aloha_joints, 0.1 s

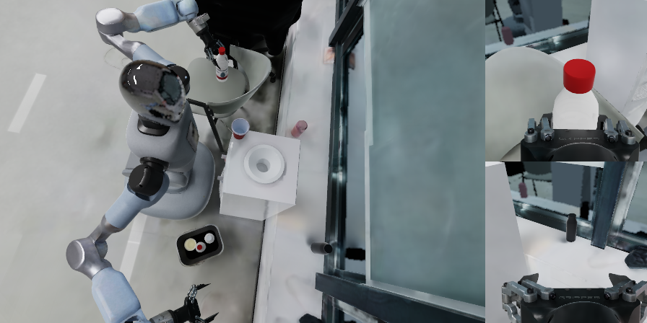R joints -112 41 108 93 32 -26 -80, 300 -578 769, 74 38 -56, 47 -88 3, 103. L joints 155 -62 -117 -109 -57 2 74, 148 495 765, 66 -42 -62, -55 -84 -1, 59. Camera 269 -379 1860, 5 32 -95, 98 15 10
[2.706, -1.084, -2.042, -1.905, -0.990, 0.037, 1.289, 0.57, -1.947, 0.715, 1.882, 1.623, 0.550, -0.452, -1.388, 1.00]

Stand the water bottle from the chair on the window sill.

[2.726, -1.032, -2.162, -1.952, -1.059, 0.097, 1.309, 0.18, -1.947, 0.715, 1.882, 1.623, 0.550, -0.452, -1.388, 1.00]
